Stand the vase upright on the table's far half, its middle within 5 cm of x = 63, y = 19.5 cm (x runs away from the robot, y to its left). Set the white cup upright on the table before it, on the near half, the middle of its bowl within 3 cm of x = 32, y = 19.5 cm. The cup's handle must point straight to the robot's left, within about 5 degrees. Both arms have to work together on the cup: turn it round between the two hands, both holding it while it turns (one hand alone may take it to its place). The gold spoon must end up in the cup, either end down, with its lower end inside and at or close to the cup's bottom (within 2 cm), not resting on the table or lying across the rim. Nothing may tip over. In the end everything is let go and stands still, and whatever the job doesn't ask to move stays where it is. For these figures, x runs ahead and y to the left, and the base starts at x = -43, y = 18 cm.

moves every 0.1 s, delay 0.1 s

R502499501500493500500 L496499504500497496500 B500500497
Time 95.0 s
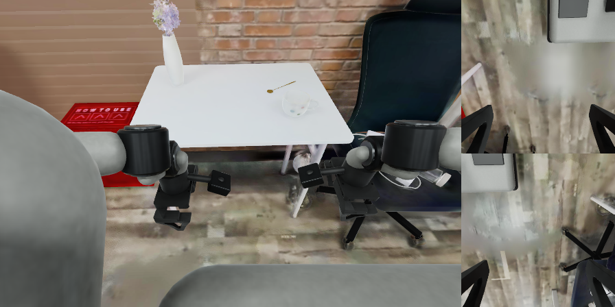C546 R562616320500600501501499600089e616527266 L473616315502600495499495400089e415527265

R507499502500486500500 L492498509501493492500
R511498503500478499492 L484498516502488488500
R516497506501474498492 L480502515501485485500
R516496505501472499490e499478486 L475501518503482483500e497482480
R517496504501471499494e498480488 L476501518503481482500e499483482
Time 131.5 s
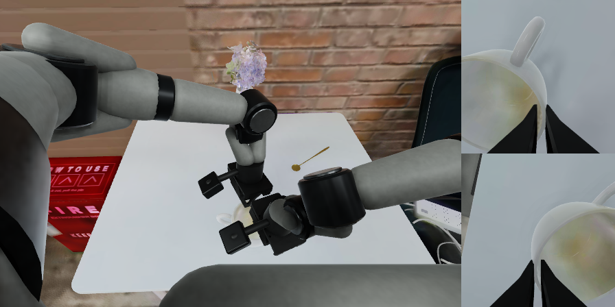C546 R516622303486598511461484591006e595534292 L507622324498599486463513592007e451530303

R501501496
R501501497
R502501497499498500495 L497500499500497500494
R503501497499495500495 L497500499500494500494
R504501498499491500495 L497499497499491500494
R505501500499489500495 L498499498500489500494
R504501500499492499495 L499499499500492499494
R504501501500494499495e496483499 L500499500501494499493e500490498
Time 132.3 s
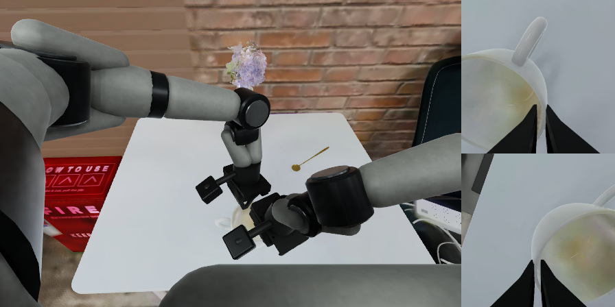C546 R516622303484598508450485585005e595529290 L506622322499599484451513586007e450529302

R505501501500494499496e496482498 L500499500501494499493e501489498
R505502501500497499496 L500499500501496499493
R504501502
R503501501
R503501501
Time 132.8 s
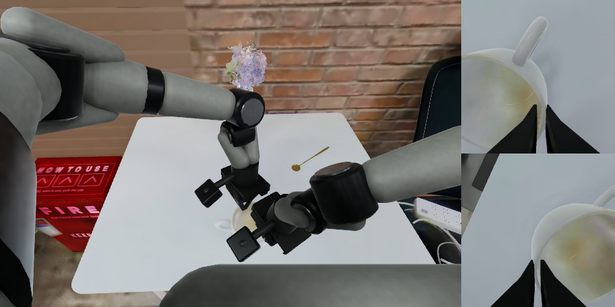C546 R517622303484598507446485582005e594525290 L505623322500599484447514584007e450527301

R503501501
R503502501
R503501501
R503501501
R503501501
R503501501500500499524 L501499501500500500521
R503501501500500499524 L501499501500500500521
R503501501500500499519 L500499501500500500518
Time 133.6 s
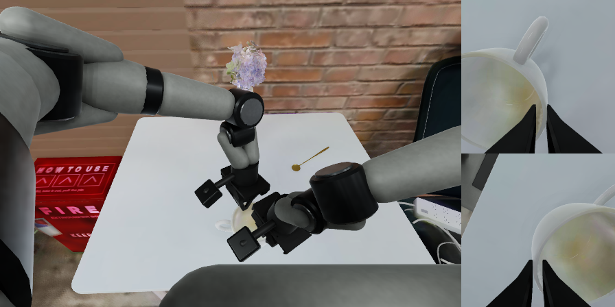C546 R518623303485599507446486583025e594524290 L505623322501599485447513584024e450527301

R499498501
R499498501
R498498501
R499499501
R501488499 L500489501
R503476499 L500479503
R515467510500500501500 L487468503500497501500
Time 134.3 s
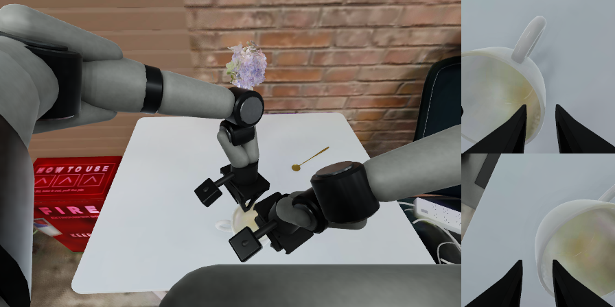C546 R518619302485599506445487582027e596521286 L505620323500599485446512583026e448524299

R527464524499500502500 L477461500500495500500
R542475542499501501500 L456471497500491500500
R549486551499502501500e514481468 L445483494500489500500
R552495553498502500500e510492481 L438491490499487500500
R547495552498501501500 L437492488499487500500
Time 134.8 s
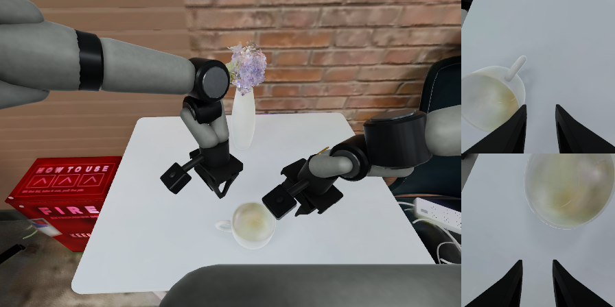C546 R536610318482598500443490582027e603511274 L484608321502599485435513575026e436515288

R541499553497500502495 L441491490500487500500e471487461
R541507550495500502495 L443491490500488500500
R536512552494500502495 L457493492500491499500
R529515552494499502500 L469495494500493499500
R522519552494498503500 L487498495
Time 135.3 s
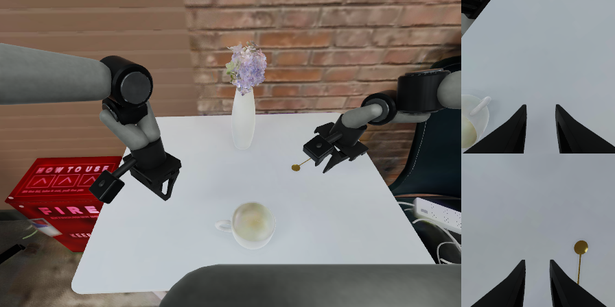C546 R556610347480598494443493582021e602518280 L459604318505599486421512561026e425510273

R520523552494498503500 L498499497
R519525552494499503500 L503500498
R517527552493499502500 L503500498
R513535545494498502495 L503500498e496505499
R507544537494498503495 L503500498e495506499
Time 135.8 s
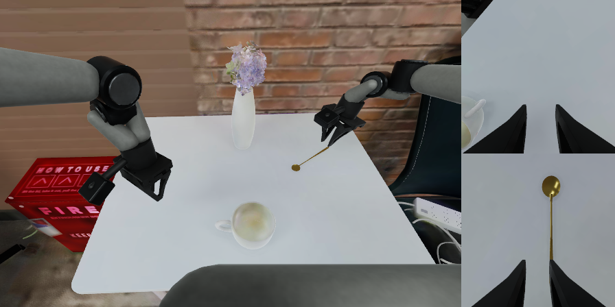C546 R570617377476596488443496582019e590538298 L459604318506599487422513561026e424511271

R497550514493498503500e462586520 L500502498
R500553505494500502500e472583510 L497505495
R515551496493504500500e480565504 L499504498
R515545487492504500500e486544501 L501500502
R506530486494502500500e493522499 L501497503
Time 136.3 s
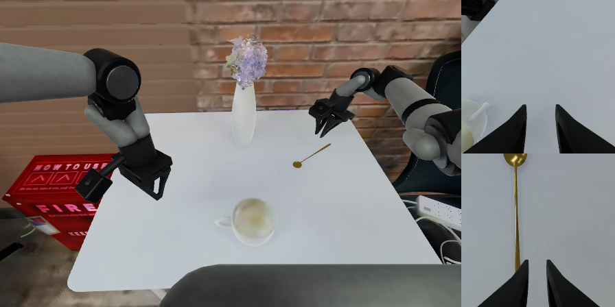C546 R571623379475596486442497581016e580554302 L460602313505599485422513561026e424510267

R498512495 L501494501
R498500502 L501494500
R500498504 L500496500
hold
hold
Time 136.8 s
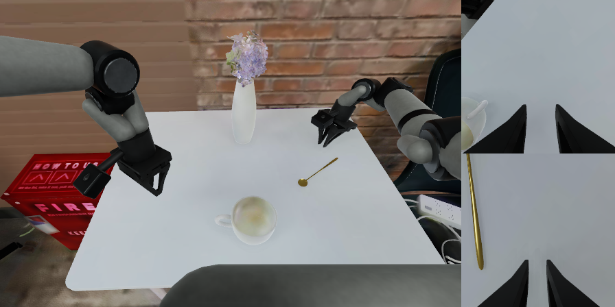C545 R570625384475595482441499580016e579555309 L460598318505599486421513559026e425508270

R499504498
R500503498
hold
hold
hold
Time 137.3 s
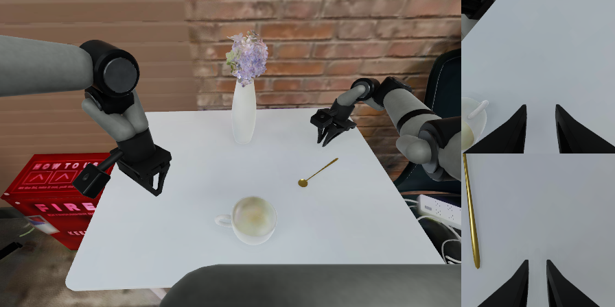C545 R570625383475595482440500580016e578552310 L460597318505599486421513559026e425508269

hold
R501498490
R500495480
R509488468501499499500
R505484464503498500500
R495495468502497500500
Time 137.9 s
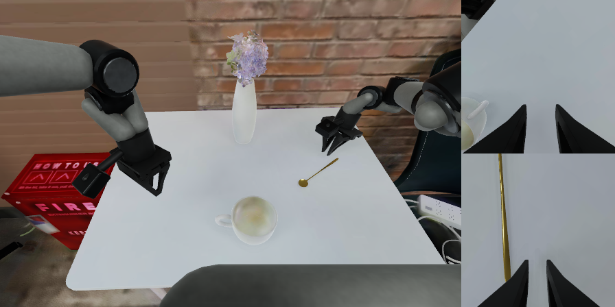C545 R572625370475595482439500579016e572535313 L460597318505599486421513560026e425507270

R492500477498496501500
R494496489501499501500 L499502498
R497495494 L499502498
R497495498 L500502500
R497495501 L500504499
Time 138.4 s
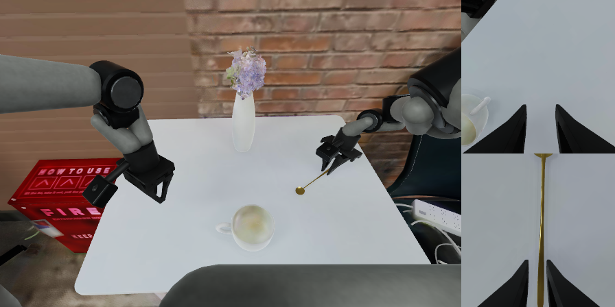C546 R570636358475595480438500579016e566536308 L459605315506599486422513561026e422512269

R498498501 L500506499
L500507499
L500505500e500506500
L500503501
hold
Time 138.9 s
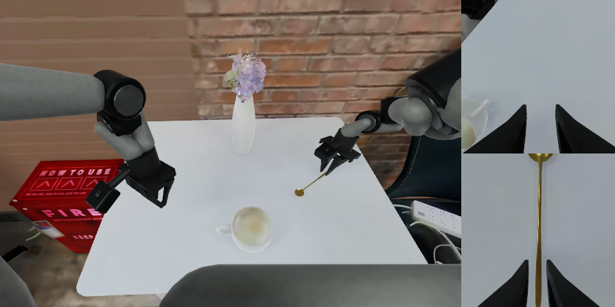C547 R570639361475595480437500578016e567538311 L460611316506599485421513559026e424515271

L500498501
L500498501
L500498501
L500498501
hold
hold
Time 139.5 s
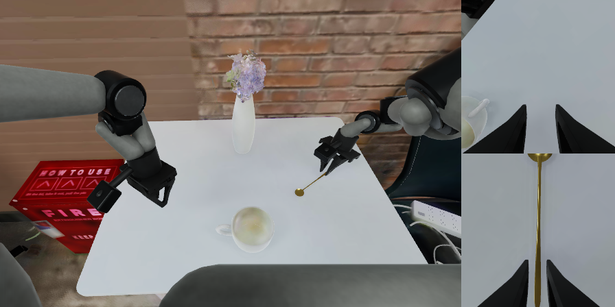C547 R570639361475595480437500578016e567539311 L460611316506599486421513560026e424516271

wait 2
R500501500
R499503501
R499505501500502500500
R500504500
R501504499
R500504499
R500504500
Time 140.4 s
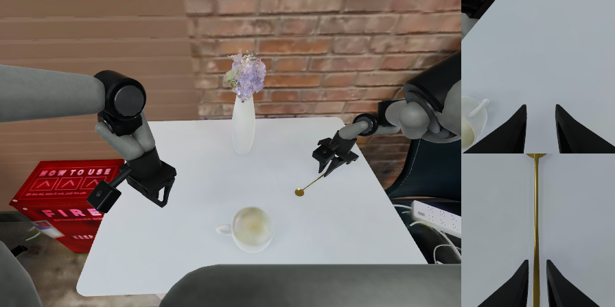C547 R569642361475595480438500579016e567540311 L460611316506599486421513560026e424516271

R501503500
R502503500
R502504499
R500500500
hold
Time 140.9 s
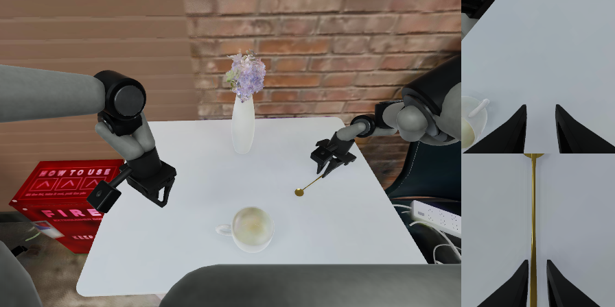C547 R569643362475595480438500578016e568541311 L460611316506599486421513560026e424516271

hold
R503500500
R503501500
R502501499
R501501499500500500484
R502501499500500500484
R502501500500501500495
hold
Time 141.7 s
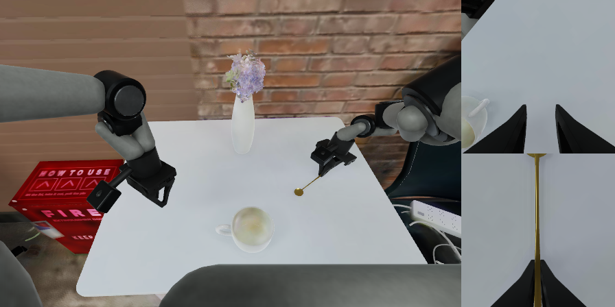C547 R569643362475595480437500578005e568541311 L460611316506599486421513560026e424516271

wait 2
R501499500
R501496500
R502490500
R501484500
R500475502
R499469502
R500476501 L500497502
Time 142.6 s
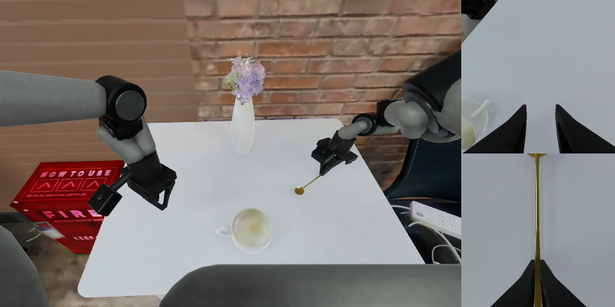C547 R569639362475595481438500579005e567539311 L460613316506599486421513559026e424516272

R501486500 L501498500
R501495499 L500502500
R500497499 L500505500
R500498499 L500505500
R501498498 L500503499
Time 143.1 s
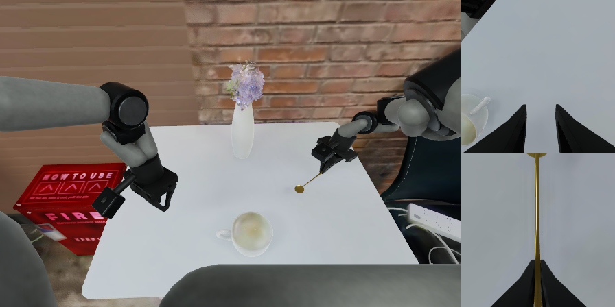C545 R570638363475595482440500580005e567537312 L461615319506599486422513561026e423517276

R501498499
R501498499
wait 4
R502498502e501500500
R506497508502500499496e504502499
R512494516503499497496e508504498
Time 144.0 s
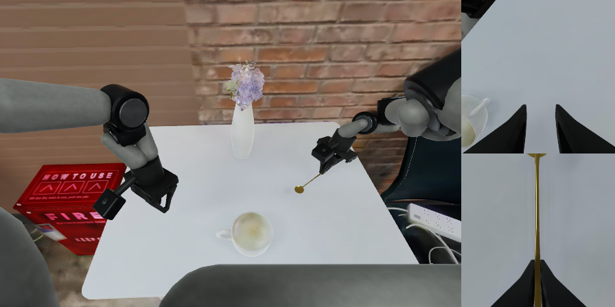C545 R570638363475595482439499579005e569538311 L461615319506599486422513561026e423517276

R518492523505500496496e513506497
R522491525506501495496e516508495
R521490524506500495496e519509494
R517490521505499495496e521511492
R512490517503498496496e524512491
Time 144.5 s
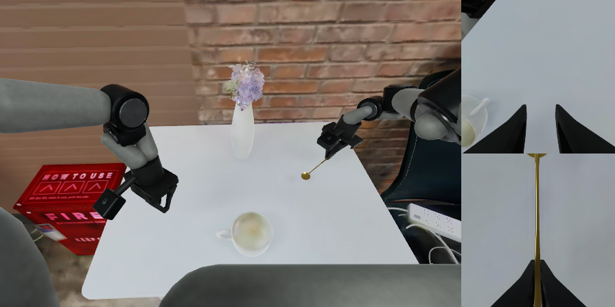C545 R577633375481598491437495578005e574541309 L461615319506599486422513561026e423517276

R507493509501497497496e525512490
R501496501500496498496e525512488
R494501491498494499496e524511486
R489503484496494500496e523510486
R487506477494494500496e521508486
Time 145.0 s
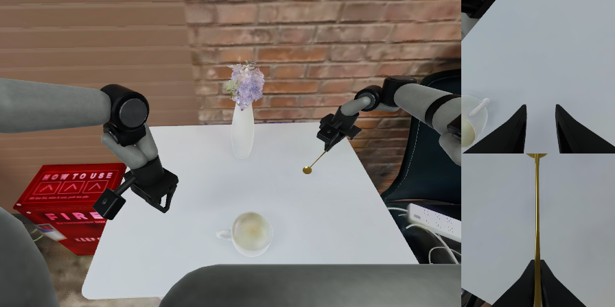C545 R575629377484598490429496571005e586547303 L461615319506599486422513561026e423517276

R485508471493494501496e519507486
R484508470493495502496e517506487
R487507471493496501496e514504489
R491505476494498501496e510503492
R495504484495499501496e506502495
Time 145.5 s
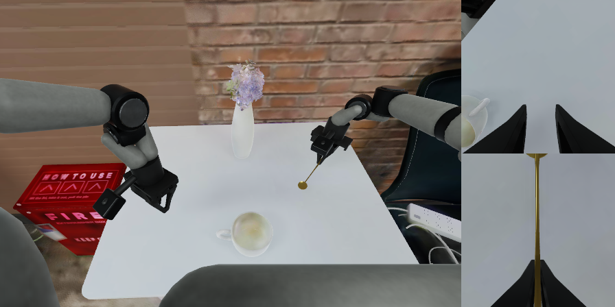C545 R567632365483596480423500564005e593549298 L461615319506599486422513561026e423517276

R500502492e502501498
R500502496
hold
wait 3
R496495493502502498496
R492490487505504495496
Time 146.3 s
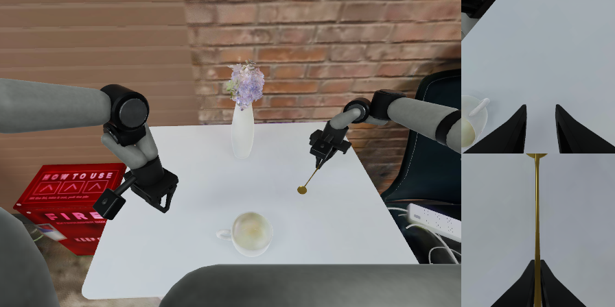C545 R566633361484596477424503565005e597547295 L461615319506599486422513561026e423517276

R487480480510507492496
R486470479514511490496
R483464471515512487496
R481462467515514485496
R478460466516513484496
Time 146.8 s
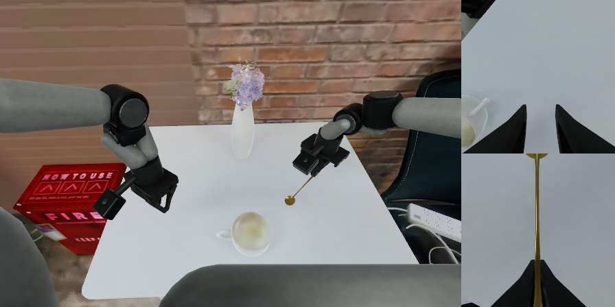C545 R555622346501600496437504578005e605532286 L461615319506599486422513561026e423517276

R477460468516513483496
R475461466514513482496
R472463465513512482496
R461474465512509482496
R456486467511508482496
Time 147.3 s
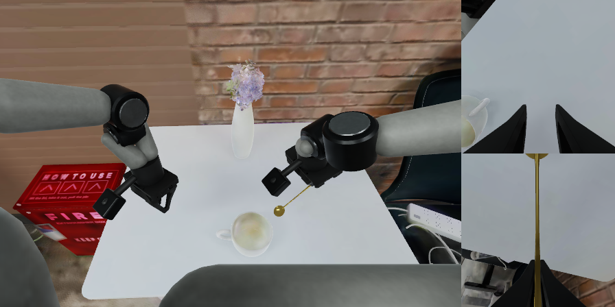C545 R546607329531594512459502591005e597522288 L461615319506599486422513561026e423517276

R454511476508502488496
R457530487506497493496e424516533
R473541492501498500496e458528519
R483540493498499504496
R491530496498500505496
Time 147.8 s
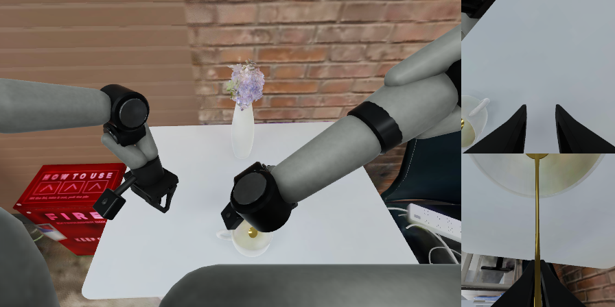C545 R528619319544588517463501593005e568527305 L461615319506599486422513561026e423517276

R496522499499500504496
R496510500
R498503500
R499499503501499501516
R499499503501499500516
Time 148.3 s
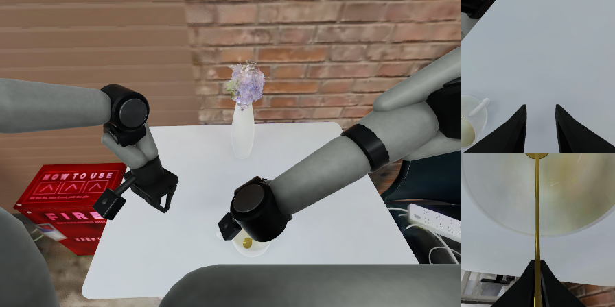C545 R527625317541590515463501593006e569534306 L461615319506599486422513561026e423517276

R499499503501500500513
R499499502
R500499502
R499499502
R499499501
R496490500
R492481498
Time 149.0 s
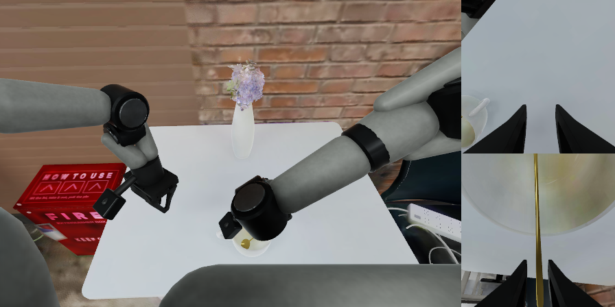C545 R528625318541590516463501593019e569531305 L461615319506599486422513561026e423517276

R494464496
R499453493
R522454498
R544462504
R554469503
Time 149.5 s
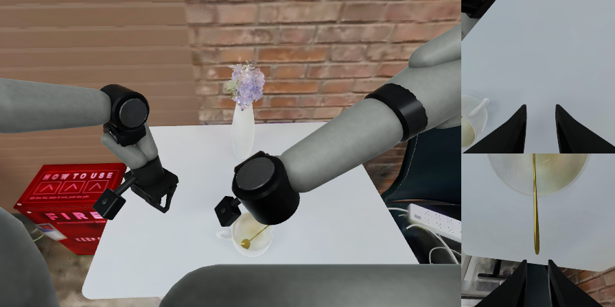C545 R531606318539590518461499592019e574517300 L461615319506599486422513561026e423517276

R553470503
R540477502
R530483501
R515492498
R506497496
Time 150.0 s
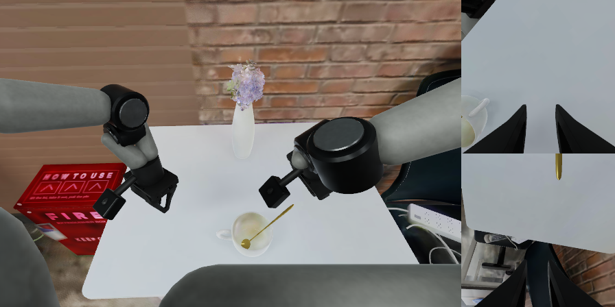C545 R548596320540590517463499593019e590505286 L461615319506599486422513561026e423517276

R503500497
R502500497
R501499498
hold
hold
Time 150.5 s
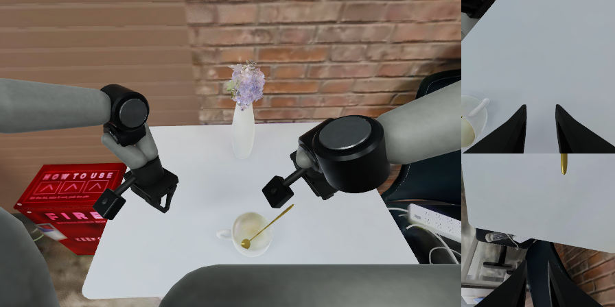C545 R549596319541590516463500593019e591505285 L461615319506599486422513561026e423517276

hold
hold
hold
hold
hold
